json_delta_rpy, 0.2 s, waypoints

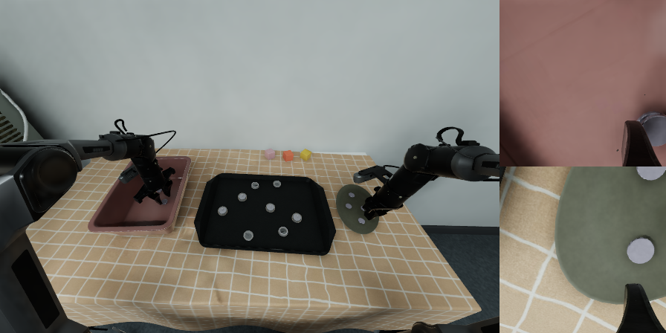R 293 -358 67, 6 1 -100, 35 -94 1, 32. L 387 308 31, 2 4 -100, 88 -47 0, 31. Camera -2 13 534, 73 -1 -68, -1 -100 0

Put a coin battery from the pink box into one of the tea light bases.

{"right": {"position": {"x": -0.1, "y": -0.1, "z": -0.1}, "grip": 0.31}, "left": {"position": {"x": -2.9, "y": -0.8, "z": -12.1}, "rotation": {"roll": 0.0, "pitch": 0.3, "yaw": -0.9}, "grip": 0.31}}
